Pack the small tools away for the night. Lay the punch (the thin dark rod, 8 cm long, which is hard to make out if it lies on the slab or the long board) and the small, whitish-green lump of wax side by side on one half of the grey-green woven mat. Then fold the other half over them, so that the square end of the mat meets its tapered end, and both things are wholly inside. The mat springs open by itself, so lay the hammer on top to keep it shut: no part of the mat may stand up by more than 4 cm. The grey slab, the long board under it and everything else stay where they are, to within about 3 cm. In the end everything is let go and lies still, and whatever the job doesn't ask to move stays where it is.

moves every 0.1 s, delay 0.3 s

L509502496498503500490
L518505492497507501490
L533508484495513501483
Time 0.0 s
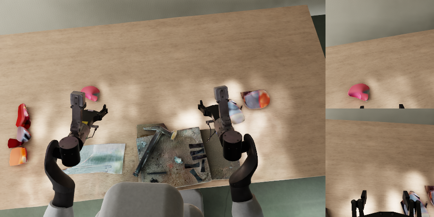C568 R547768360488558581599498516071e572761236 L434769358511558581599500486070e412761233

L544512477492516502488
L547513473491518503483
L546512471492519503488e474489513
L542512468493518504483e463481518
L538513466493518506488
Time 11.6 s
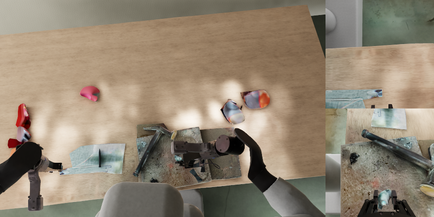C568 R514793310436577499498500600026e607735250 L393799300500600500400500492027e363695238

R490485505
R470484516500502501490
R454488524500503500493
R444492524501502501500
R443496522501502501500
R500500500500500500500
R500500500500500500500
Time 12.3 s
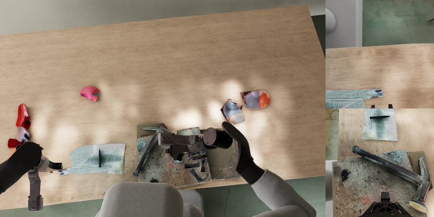C568 R501788317436577502503500600000e600741258 L393799300500600500400500492027e363695238

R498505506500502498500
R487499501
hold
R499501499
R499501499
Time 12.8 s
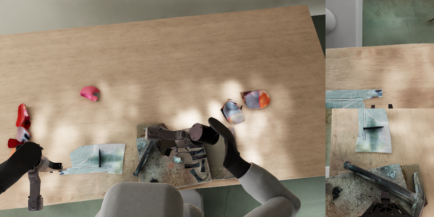C568 R493787320436577503505500600000e593745264 L393799300500600500400500492027e363695238

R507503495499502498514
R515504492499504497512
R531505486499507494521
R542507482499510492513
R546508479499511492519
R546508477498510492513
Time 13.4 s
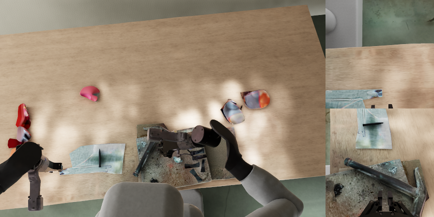C568 R497788318439579505509500600013e595744261 L393799300500600500400500492027e363695238

R536507482498508494520
R526505487498506495514
R513503492499503497508
R504501497
hold
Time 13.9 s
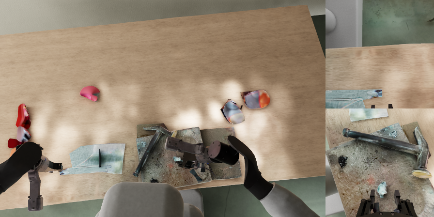C568 R518791310451586513526500597045e606736247 L393799300500600500400500492027e363695238

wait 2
R500507501
R498514502
R493520501499501501500
R490522501
R490519501
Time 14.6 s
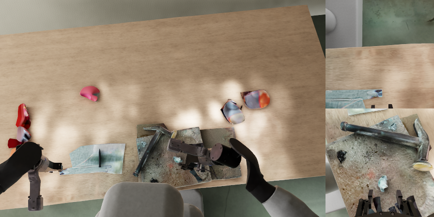C568 R519793310453587514527499596046e607735245 L393799300500600500400500492027e363695238

R491515501
R493509502
R495506501
R497503500500500500460
R499501500500500500460
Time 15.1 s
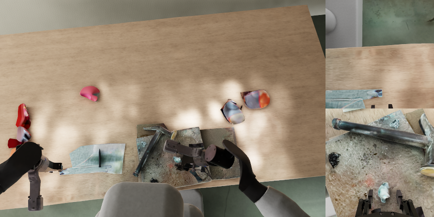C568 R515802310452587514528500596046e603740245 L393799300500600500400500492027e363695238

R499500500500500500466
R499500500500500500477
R499500500500500500477
R499500500500500500477
R500491500
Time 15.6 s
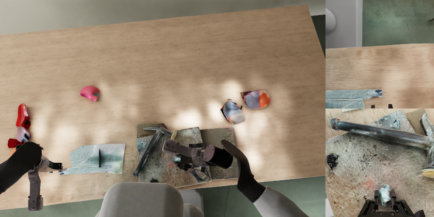C568 R514803311452587514528500596023e603741246 L393799300500600500400500492027e363695238

R500482500
R500475501
R501473502
R501483502
R501494502
hold
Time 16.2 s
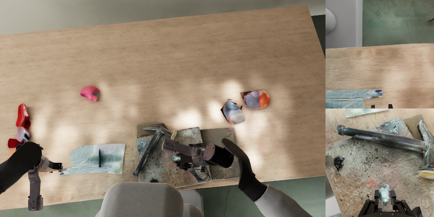C568 R514794310452587513528501596023e603740247 L393799300500600500400500492027e363695238

hold
R498491504500502500490
R494483508500504500490
R477477523501504501490
R465477536501505501490
R457481541501504503490
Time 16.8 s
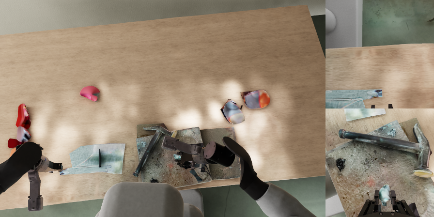C568 R514791311453587514530500595023e603739250 L393799300500600500400500492027e363695238

R472489525501503500490
R472492523500505497490e506448570
R465496528500508494490e489454574
R452497535500510494490e466469573
R439502530501510495490e447488563
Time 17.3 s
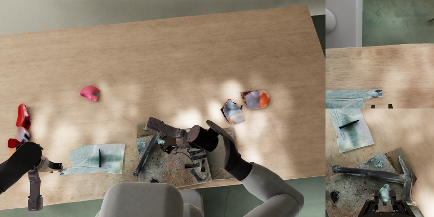C568 R497782324449584517536502593023e592741271 L393799300500600500400500492027e363695238

R431506521501509496490e435504547
R430512504501507498490e432519526
R435516489500506500490
R445522478499506500490
R447524471498506501490e454517495
